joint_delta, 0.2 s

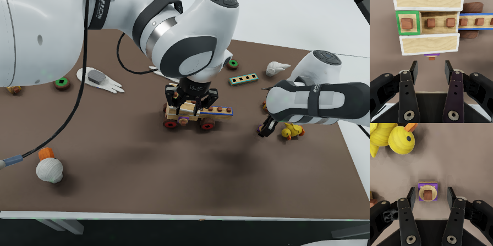R joints -2 -5 2 -148 2 144 122, 438 -399 25, -1 0 -100, -84 54 1, 53. L joints -43 18 -14 -97 5 114 -56, 401 -94 151, -1 0 -100, 1 -100 0, 48. Camera 8 11 714, 52 -15 -84, -2 -99 16

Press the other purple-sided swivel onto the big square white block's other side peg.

R500521499508508512493460 L500500500500500500500499
